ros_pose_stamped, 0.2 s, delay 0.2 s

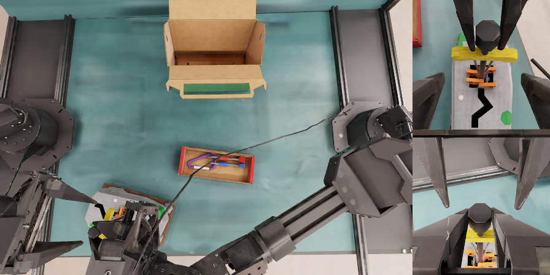R -220 190 235, 25 86 -45, 97 -26 4, 18. L -206 230 216, -18 -72 -67, -97 25 0, 69. Camera -137 12 681, 19 -2 -98, 0 -100 2
right_pose: {position: {x: -0.2202, y: 0.1902, z: 0.2350}, orientation: {x: -0.669, y: -0.528, z: -0.425, w: 0.304}}
right_gripper: {position: 0.0180}
left_pose: {position: {x: -0.2056, y: 0.2304, z: 0.2164}, orientation: {x: 0.560, y: -0.721, z: 0.250, w: 0.322}}
left_gripper: {position: 0.0690}

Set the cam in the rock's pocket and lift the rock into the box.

right_pose: {position: {x: -0.2192, y: 0.1902, z: 0.2323}, orientation: {x: -0.672, y: -0.528, z: -0.422, w: 0.302}}
right_gripper: {position: 0.0000}
left_pose: {position: {x: -0.2070, y: 0.2225, z: 0.2083}, orientation: {x: 0.560, y: -0.724, z: 0.249, w: 0.317}}
left_gripper: {position: 0.0695}
